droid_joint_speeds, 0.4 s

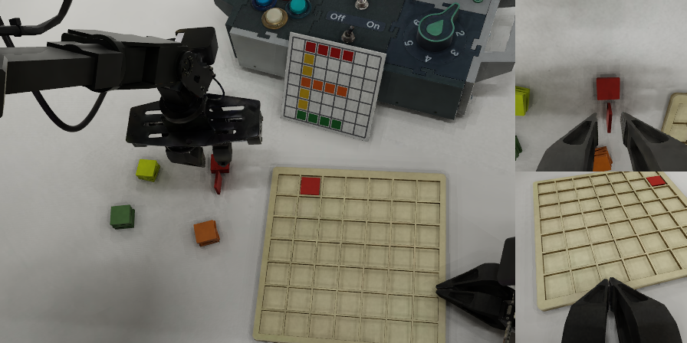R joints 9 43 67 -54 -67 -21, 190 -93 18, 23 81 -54, 96 -28 -1, 0. L joints -17 21 29 0 37 -18, 340 185 47, 2 -1 -100, 0 -100 1, 18. Camera 0 4 729, 42 16 -89, 7 -99 -14

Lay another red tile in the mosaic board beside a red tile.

[0.00, 0.00, 0.00, 0.00, 0.00, 0.00, 1.00, 0.03, 0.04, 0.05, 0.00, -0.09, 0.03, 0.72]
